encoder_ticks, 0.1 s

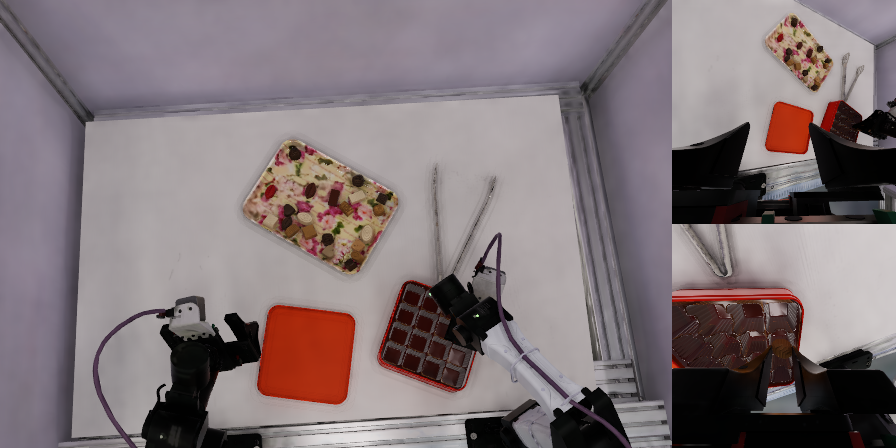R joints 29 80 50 -56 18 52, 196 -221 68, 22 -22 -95, -40 -91 12, 32. L joints -15 37 48 -45 -2 -26, 215 237 225, 80 -19 -57, 3 -93 36, 96. Camera 32 60 1455, 29 -2 -96, -7 -100 0
2382,2956,2612,1414,2251,2643,32,1878,2471,2590,1540,2030,1748,96

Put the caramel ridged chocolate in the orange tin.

2382,2970,2609,1424,2250,2643,9,1878,2471,2590,1540,2030,1748,96
